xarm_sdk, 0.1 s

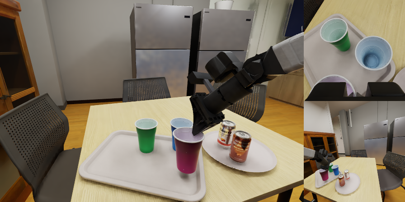R 441 146 141, 60 32 -73, 30 -94 -16, 5. Camera 104 413 385, 89 -31 -32, -33 -94 0
arm.set_servo_cartesian([441.4, 145.5, 140.9, -167.5, -41.3, 9.3])
arm.set_gripper_position(58)

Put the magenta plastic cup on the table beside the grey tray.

arm.set_servo_cartesian([443.1, 146.0, 152.7, -167.2, -42.8, 9.1])
arm.set_gripper_position(33)
